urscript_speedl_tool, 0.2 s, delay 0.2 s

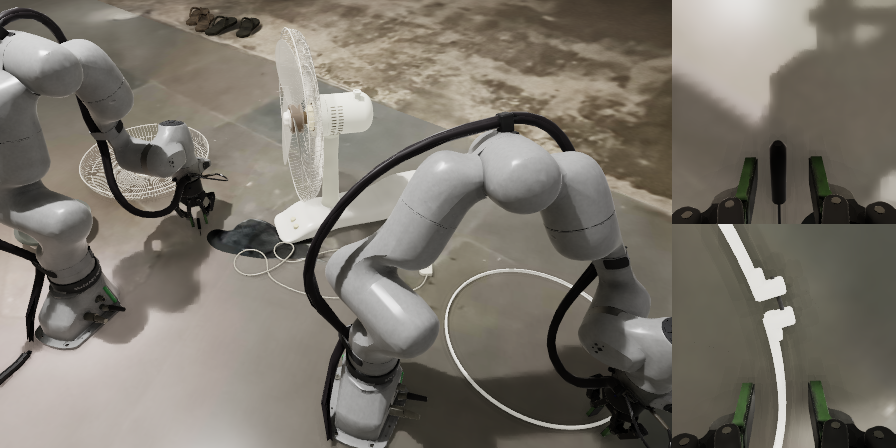R 589 992 422, 0 100 0, 30 0 -95, 40. L -450 993 1079, 5 99 -13, 94 0 34, 39. Camera 1008, 0 68 73, 100 0 0

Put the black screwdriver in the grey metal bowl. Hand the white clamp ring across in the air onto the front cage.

speedl(in_tool([0.000, 0.000, 0.000, 0.00, 0.00, 0.00]), a=5) # right
rq_move(142) # right
speedl(in_tool([-0.002, 0.001, 0.000, 0.00, 0.00, 0.00]), a=5) # left
rq_move(143) # left
